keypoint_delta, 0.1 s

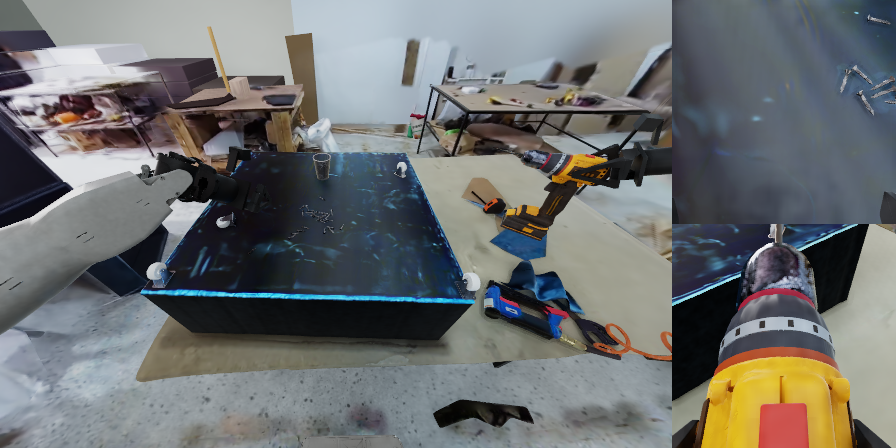R 613 274 482, -70 45 55, 62 2 78, 62. L -224 340 461, 29 70 65, 91 1 -41, 89. Base. Head 0 43. Camera 449, -1 69 72, 100 1 0

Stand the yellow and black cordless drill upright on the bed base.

R488454498528502536478499471 L500500500496500502504499498
